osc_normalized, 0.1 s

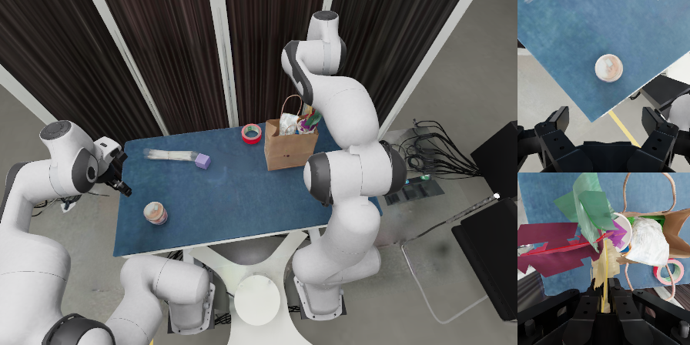R 615 -282 378, -1 -2 -100, 5 100 -2, 4. L 307 427 350, 0 1 -100, -59 -81 0, 82. Camera -133 -22 1202, 47 -3 -88, -9 -100 -2

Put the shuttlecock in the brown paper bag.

[-0.003, -0.002, -0.011, 0.000, 0.000, 0.000, 1.00, 0.000, 0.000, 0.000, 0.000, 0.000, 0.000, -0.94]
